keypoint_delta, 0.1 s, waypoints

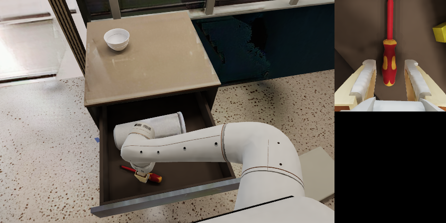R -88 830 272, 0 100 1, 32 0 95, 51. Camera 669, 0 82 57, 100 0 0

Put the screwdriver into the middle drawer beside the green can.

R501511499503500504500500496
